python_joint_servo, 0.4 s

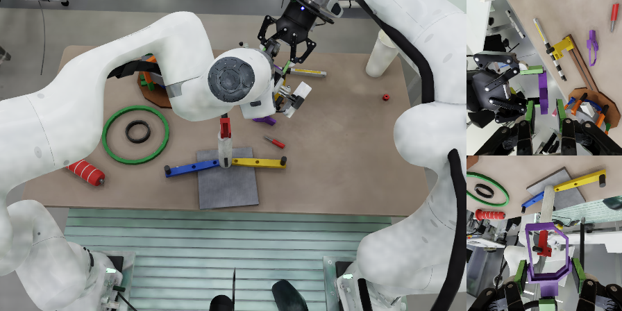R joints -3 18 24 -83 34 75 49, 461 -94 298, -58 45 -68, -47 -86 -17, 59. L joints -50 -11 -4 -119 39 141 48, 422 -72 336, 66 -23 -71, -57 46 -68, 34. Camera -150 0 1036, 44 0 -90, 2 -100 1
right.servo_j([-0.059, 0.312, 0.416, -1.445, 0.586, 1.302, 0.859])
right.gripper.move(0.059)
left.servo_j([-0.879, -0.187, -0.072, -2.074, 0.676, 2.457, 0.846])
left.gripper.move(0.034)

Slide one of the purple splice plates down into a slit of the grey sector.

right.gripper.move(0.019)
left.servo_j([-0.879, -0.185, -0.071, -2.073, 0.676, 2.457, 0.846])
left.gripper.move(0.000)
